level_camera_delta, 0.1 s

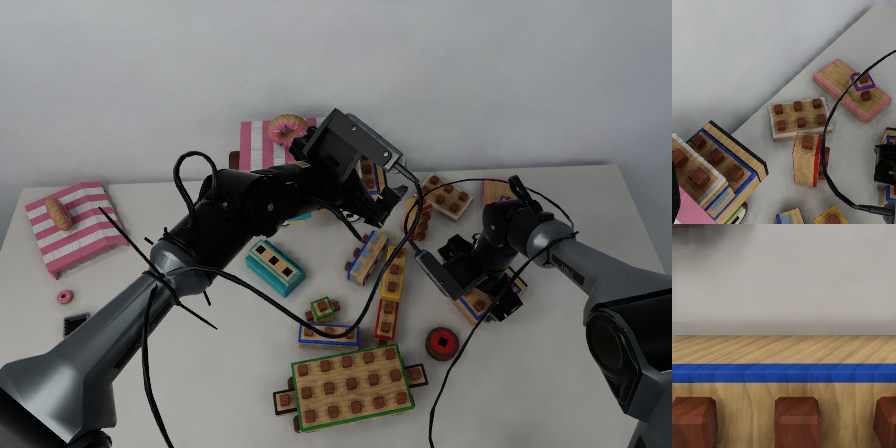R 227 781 364, -2 100 1, -55 -2 83, 98. L 42 514 411, 58 54 61, 70 6 -72, 99. Camera 800, 0 84 54, 100 0 0

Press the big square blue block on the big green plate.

R500503500499501499501 L500500500500500500501
